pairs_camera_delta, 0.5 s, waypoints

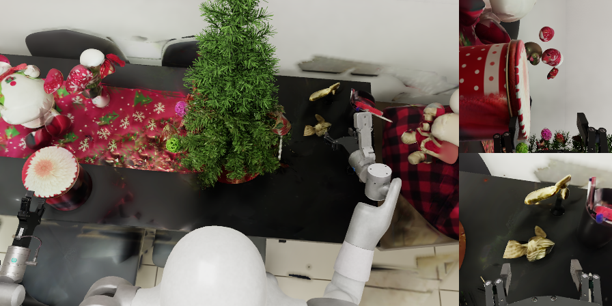R 346 -58 1256, -17 -54 83, 98 -17 9, 71. L -545 130 1123, 14 -92 37, 2 -37 -93, 70. Camera 1299, 2 -37 -93

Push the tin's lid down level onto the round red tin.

L: position x=-4 y=+21 z=-10 rotation rx=-0.3 ry=+0.0 rz=-0.1 grip=+1
